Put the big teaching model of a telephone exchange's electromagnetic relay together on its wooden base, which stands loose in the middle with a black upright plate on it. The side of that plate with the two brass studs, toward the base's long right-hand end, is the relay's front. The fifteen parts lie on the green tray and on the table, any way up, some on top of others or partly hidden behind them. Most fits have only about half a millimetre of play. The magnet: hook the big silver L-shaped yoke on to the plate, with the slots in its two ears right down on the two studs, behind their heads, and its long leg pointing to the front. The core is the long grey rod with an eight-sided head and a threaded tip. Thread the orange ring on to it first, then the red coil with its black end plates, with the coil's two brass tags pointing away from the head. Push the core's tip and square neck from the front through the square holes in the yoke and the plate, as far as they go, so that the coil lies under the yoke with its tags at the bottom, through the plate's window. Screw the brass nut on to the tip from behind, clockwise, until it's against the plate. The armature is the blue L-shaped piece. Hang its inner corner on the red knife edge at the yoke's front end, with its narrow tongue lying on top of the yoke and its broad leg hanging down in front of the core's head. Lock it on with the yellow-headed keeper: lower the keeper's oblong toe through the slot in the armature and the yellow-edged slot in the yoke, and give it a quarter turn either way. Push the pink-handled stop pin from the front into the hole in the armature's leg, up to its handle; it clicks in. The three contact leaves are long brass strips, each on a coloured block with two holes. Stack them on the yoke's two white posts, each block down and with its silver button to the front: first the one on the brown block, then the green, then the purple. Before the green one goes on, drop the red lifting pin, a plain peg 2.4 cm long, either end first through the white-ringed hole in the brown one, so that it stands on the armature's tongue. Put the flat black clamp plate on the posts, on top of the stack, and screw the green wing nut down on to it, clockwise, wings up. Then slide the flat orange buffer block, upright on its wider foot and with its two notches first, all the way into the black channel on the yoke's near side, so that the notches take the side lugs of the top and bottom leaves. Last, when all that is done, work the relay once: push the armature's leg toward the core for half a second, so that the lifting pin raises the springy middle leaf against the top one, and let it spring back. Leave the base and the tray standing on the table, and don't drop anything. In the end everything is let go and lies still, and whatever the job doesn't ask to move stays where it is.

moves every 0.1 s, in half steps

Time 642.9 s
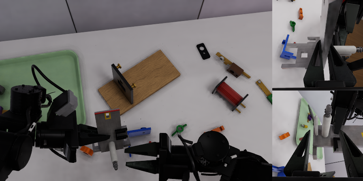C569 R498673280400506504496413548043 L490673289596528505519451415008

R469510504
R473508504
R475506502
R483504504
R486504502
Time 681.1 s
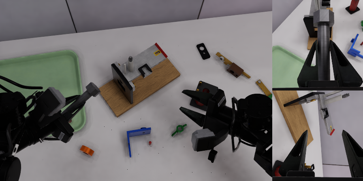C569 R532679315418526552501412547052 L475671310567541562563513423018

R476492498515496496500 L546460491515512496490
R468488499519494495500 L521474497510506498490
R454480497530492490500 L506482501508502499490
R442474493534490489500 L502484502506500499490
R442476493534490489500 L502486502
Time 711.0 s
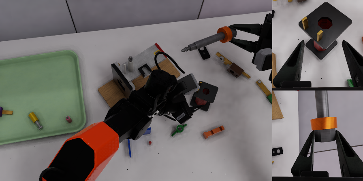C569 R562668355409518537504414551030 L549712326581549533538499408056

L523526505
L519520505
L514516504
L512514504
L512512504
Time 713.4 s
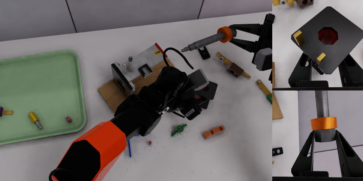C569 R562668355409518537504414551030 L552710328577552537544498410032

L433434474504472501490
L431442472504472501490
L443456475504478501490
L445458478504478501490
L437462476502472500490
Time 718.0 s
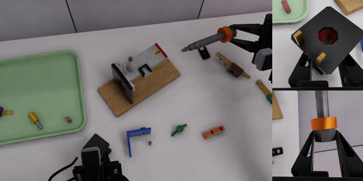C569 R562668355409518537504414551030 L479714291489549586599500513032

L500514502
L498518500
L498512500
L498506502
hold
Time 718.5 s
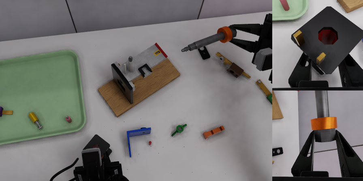C569 R562668355409518537504414551030 L479716291489549586599500513032

hold
hold
L498502502500500500517
L498502500500500500517
L498500500500500500514
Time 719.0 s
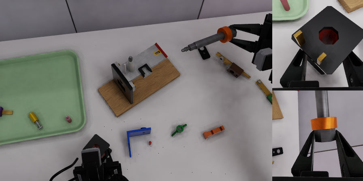C569 R562668355409518537504414551030 L479717292488549586599500513046

hold
hold
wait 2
L505486481
L508472461502500498500
L515464456
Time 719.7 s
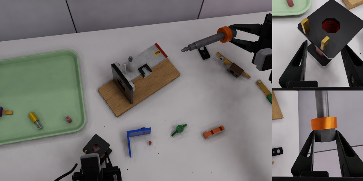C569 R562668355409518537504414551030 L478715287487549586599501514047

L516468462
L513474468
L511484481
L501490490500518500520
L491492493498530500520
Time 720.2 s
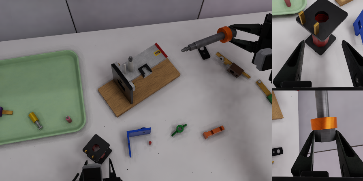C569 R562668355409518537504414551030 L480711282494549587600503505060

L487492494499518496511
L486488498501516494500
L490492497501526496500
L484492496501520496500
L484490496501518496500
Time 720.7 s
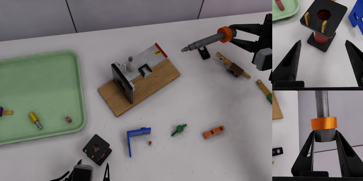C569 R562668355409518537504414551030 L478710280512550585599502485066

L489490494501526496500
L486490496501520496500
L488490500503506496500
L496492501
hold
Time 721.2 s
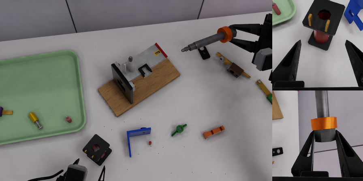C569 R562668355409518537504414551030 L476709280522550584597501474066

hold
hold
L506514517500500500489
L511524532498500500489
L507536533495498503494
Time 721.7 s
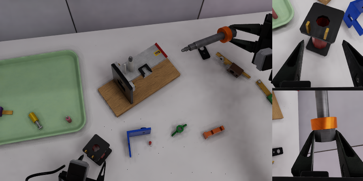C569 R562668355409518537504414551030 L478710283524549584596499473057

L504532529
L505528523
L503522519
L502518512
L502514512
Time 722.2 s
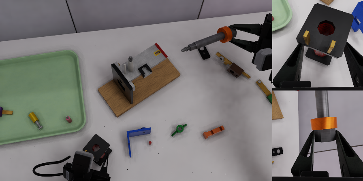C569 R562668355409518537504414551030 L479715288522550584597500474056

L504512513
L504510513
L506510515500500500500
L504508513
L503506507
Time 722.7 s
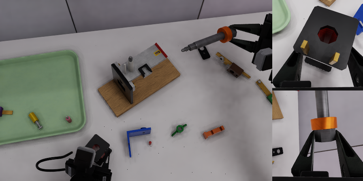C569 R562668355409518537504414551030 L479717291522550584597500474056

L502504502
L502502500500500500460
L502502500500500500460
L502500500500500500460
L502500500500500500467
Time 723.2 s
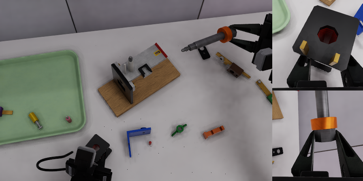C569 R562668355409518537504414551030 L480717291522550584597500474034

L500500500500500500467
L500500500500500500467
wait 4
R476498482499500506490 L500478500
R450496466496502512490 L500458500
R436494452498502512490 L502438498503500496490
R437486448502502512490 L501420506510500487490
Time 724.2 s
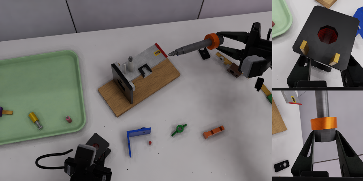C569 R552669349408512538511417554030 L480711291522552583597501474034

R441484449502504514490 L496412514515502482490
R444488453502504514490 L490418515516500484490
R446490454502504512490 L485418518519498483490
R444492455500504514490 L485418518519500479490
R444492455500504514490 L481418519522500477490
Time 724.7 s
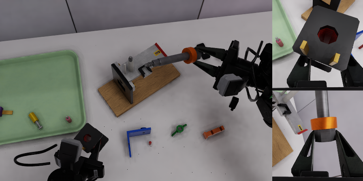C569 R538668339409501541524420555030 L478694294530538588595491472034

R444494457500504514490 L481416521522498477490
R444496457498504514490 L481416521522498477490
R443496459498502514490 L481418521522500477490
R444496457498502514490 L479418521522498477490
R443496459498504514490 L479416521522498477490
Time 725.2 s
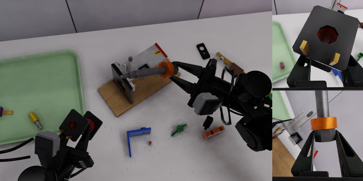C569 R523667329411491544535425556030 L475676299536518592592478468034

R443500461498504514490 L481420517521500479490
R467502479499502508490 L481420519521498479490
R489504494 L481420521519498479490
R503500505 L483426520519500481490
R503498505 L481432517519500483490
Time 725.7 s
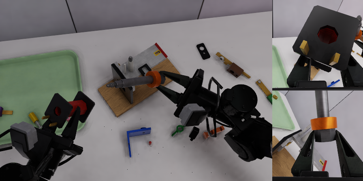C569 R517668324411488544538427557030 L471658304538497592587468463034

R503498505 L484440516515498484490
R503496505 L486448514512498486490
R502496502 L490458511512500490490
L491468509509500491490
L493476507507500493490
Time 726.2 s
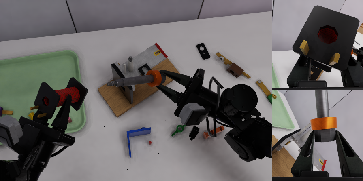C569 R517668325412488545539427556030 L469648307537485592584462460034

L501486510505500495490
L506492511505500497490
L508498513505500497490
L510500512505500495490
L510502512
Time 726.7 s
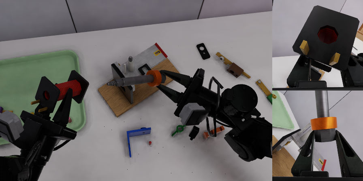C569 R517668325412488545539427556030 L470646309537480591582461458034

L511504510
L505502505
L504498501
L502494500
L500496500
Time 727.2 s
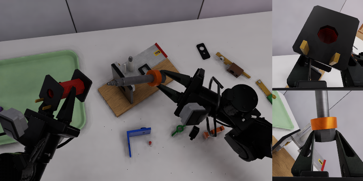C569 R517667325412488545539427556030 L472648310537481591582461459034

L500494498
L500494498
L500496498
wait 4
R520480515507504497490 L526476502505508493490
R538458530513506494490 L550450503508514485490
R549440536517506492490 L566440506509516483490
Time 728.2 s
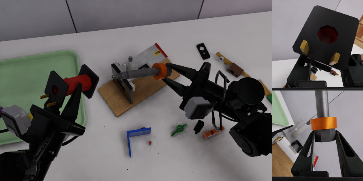C569 R522664329413489547538424552030 L477641310540474588577457452034

R548438531515506494490 L568446506508518485490
R546440529515506494490 L570448506508518485490
R546444529515506492490 L568448508508518485490
R546444531515508492490 L570448508508518485490
R546446533513508492490 L570448508508518487490
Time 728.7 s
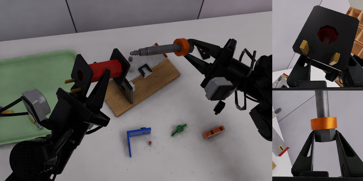C569 R533651337415489551535416541030 L493626311548461579562451438034

R544448533513506492490 L572450507506518487490
R543450535513506492490 L572452509506518487490
R525470520507504495490 L558466507505514491490
R509492507 L539484508503508494490
R498506500 L527492506501506496490
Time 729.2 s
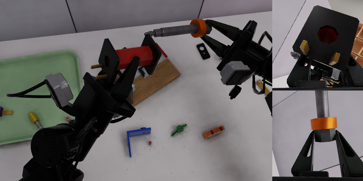C569 R540643343417489554533412533030 L505616312552452571550449430034

R498506500 L519490505
R498506500 L516490502502504498490
R498504500 L514492502502504498490
R498504500 L514492502500504498490
L514492502500504498490
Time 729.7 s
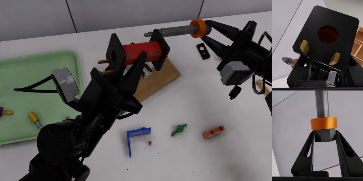C569 R540643342416489554533412534030 L508613312552450569547449428034

L512494502
L510500503
L506502501
hold
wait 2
L494512513
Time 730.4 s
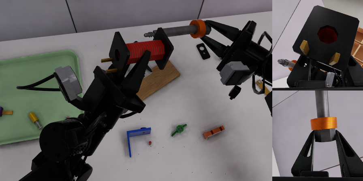C569 R540643343416489554533412534030 L509612312553450568545449427034

L484522524500498500490
L479530533
L481534534
L481532534498498500490
L481532534
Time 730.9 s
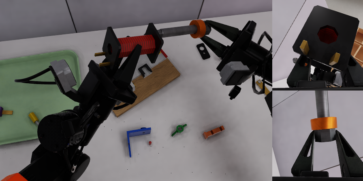C569 R540643343416489554533412534030 L505617318552449569545448427034

L481532534498496500490
L481532534
L481532532
L481532532498496502490
L491530531
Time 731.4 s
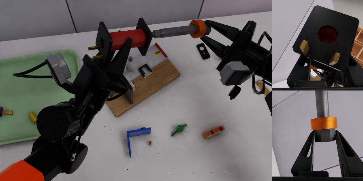C569 R540643343416489554533412534030 L501623325550449570547448429034

L500526528498496500490
L511520520
L518514513
L519510507
L519508505
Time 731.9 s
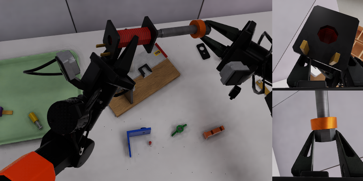C569 R540643343416489554533412534030 L505628328550450571547447430034

L519508507
L519508509
L515508506
L510506503
L508502503
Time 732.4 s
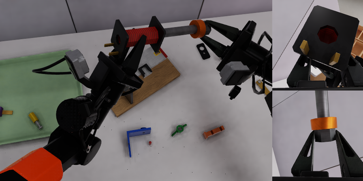C569 R540643343416489554533412534030 L508629330550450571547447430034

L507500505
L507502505
L507504505
L507506505
L506506503
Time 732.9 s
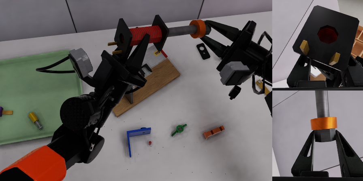C569 R540643343416489554533412534030 L510630330550450571547447430034

L508504501
L508502501
L510502501
L510504503
L509504505
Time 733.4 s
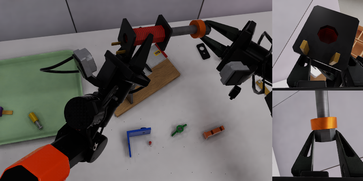C569 R540643343416489554533412534030 L512630331549450571547447430034

L509504505
L507504505
L508502503
L504502501
hold
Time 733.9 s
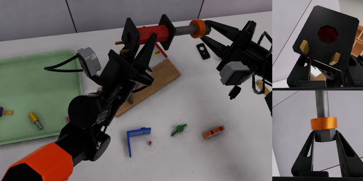C569 R540643343416489554533412534030 L513631331550450571547447429034

hold
hold
L517508509
L534516515
L548522517
L548522517
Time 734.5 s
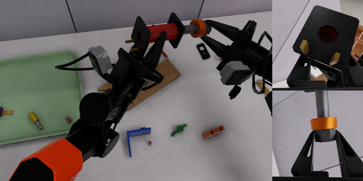C569 R540643343416489554533412534030 L519633334549450571547447430034

L532516513
L527514512
L523512511
L523510509
L519510509
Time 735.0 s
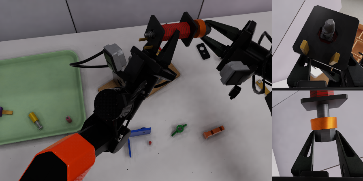C569 R540643343416489554533412534030 L525635336550450571547447429034

L513508506
L511508506
L513508506
L515506506
L513506506
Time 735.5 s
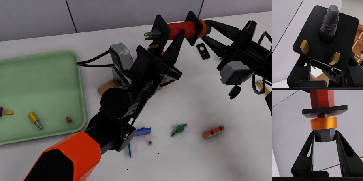C569 R540643343417489554533412533030 L528636337549449571547447429034

L508504503
L506504501
R496502497 L504504501
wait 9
R498500500500498500509
hold
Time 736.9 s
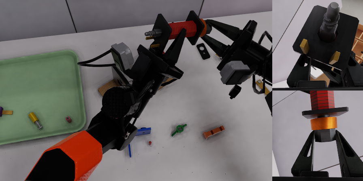C569 R540643343416489554533412533030 L528636337549449571547447429034

hold
hold
L498498502
R502500502504496499500
R499498504508490497500
R499498506508488497500 L498498502
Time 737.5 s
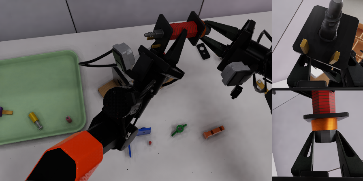C569 R540643342413489549530410533030 L529637337549450571548447430034

R499500508508488497500 L498498500
R501502510508490497500 L498498500
R502502512507492495500
R506504513 L498496500
R508502513 L498496498
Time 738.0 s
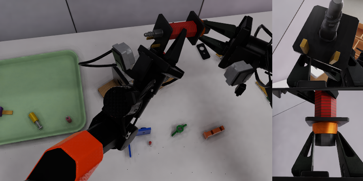C569 R538643342409489539525408531030 L528637338549450572548447430034

R508502511 L498496498
R508500511
R508500511
R509500509
R507498509
R505498507
R505498505
R505500505
R505500505
R505500505
R505500505
R505500505
R503500505
R503500505
R503500505
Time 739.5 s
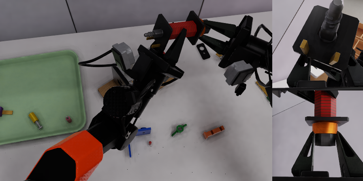C569 R538643342409489539524408530030 L528637338549450572548447430034

R504500503
hold
hold
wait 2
R498500500500500502490
hold
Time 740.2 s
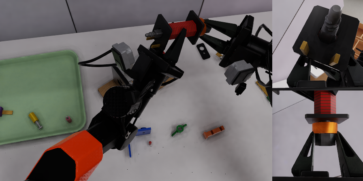C569 R539643343409488540525408529030 L528637338549450572548447430034

hold
hold
hold
hold
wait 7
L502500500500500500515
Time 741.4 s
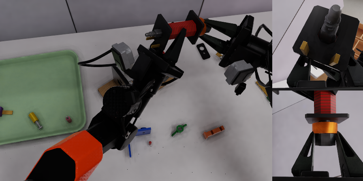C569 R539643343409488541525408529030 L528637338549450572548447430035

L502500500500500500515
L502502500500500500512
R497502493 L495502503
R497500493 L495502503
R499500496 L495502503
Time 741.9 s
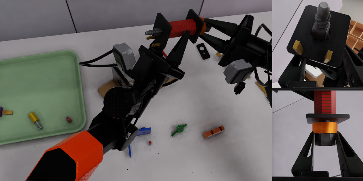C569 R539643344410488541526408529030 L529637337549450571547447430047

L497500504
L497500504
L497502504
hold
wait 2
L498500500500500500519
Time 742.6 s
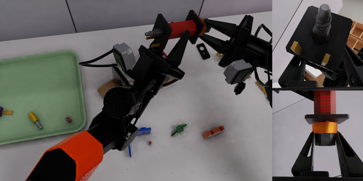C569 R539643343409488541525408530030 L529637337549450571547447429052

L498500500500500500519
L500500502500500502510
hold
hold
hold
hold
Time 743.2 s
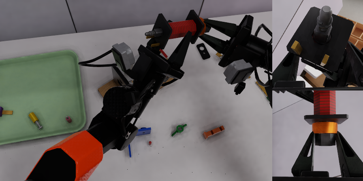C569 R539643343409488541525408530030 L529637338549450571548447430065

L488504482
L477506464502502498500
L470508457
L470508457
L472510457
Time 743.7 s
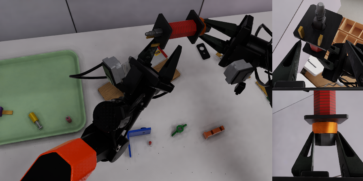C569 R539643343409488541525408530030 L523640331549449571547448429065

L472510455
L455512461499496510500
L440516465497492520500
L426508467499490522500
L443500475500494514500
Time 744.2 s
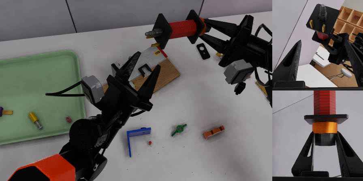C569 R539643343409488541525408530030 L511644323552456574556453432065

L443502473498494514500
L438512471497492520500
L428514467497490522500
L445500474500494514500
R502530500505496497490 L445502474500494516500
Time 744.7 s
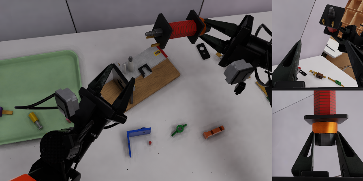C569 R539643343409487540525407528030 L498648317554467578567461437065

R506556501509494493490 L438512471499492520500
R507584505505496491490 L426514467499490522500
R505572509499498492490 L445502474500494514500
R505570509501496492490 L445502474500494514500
R507570505507494493490 L438510471499492520500
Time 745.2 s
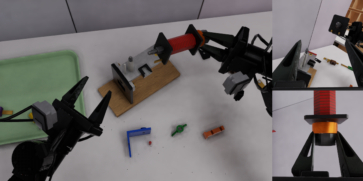C569 R541655343407489535519404520030 L485653312554478581576472442065

R507584505505494493490 L428514467497490522500
R505572507499496494490 L446502472500492514500
R505572507499496492490 L446502472500492514500
R507572505505496491490 L438512471499492520500
R507586505505496491490 L428514467499490522500
